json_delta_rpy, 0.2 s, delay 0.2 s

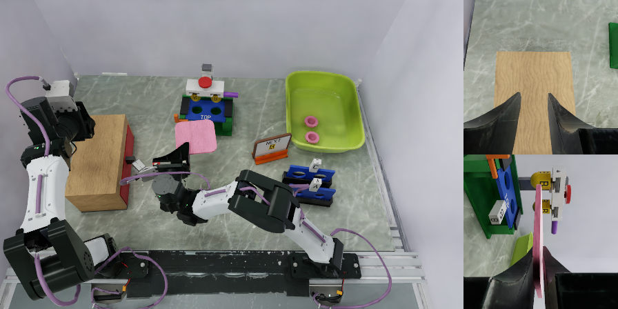R 318 110 150, 100 7 -2, 2 0 100, 6. L 353 384 218, 89 -1 -46, 4 -99 9, 31. Camera -178 0 946, 51 -3 -86, -1 -100 4

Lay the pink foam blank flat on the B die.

{"right": {"position": {"x": 11.4, "y": -1.0, "z": -7.4}, "rotation": {"roll": -0.1, "pitch": 0.5, "yaw": -0.3}, "grip": 0.00}, "left": {"grip": 0.33}}
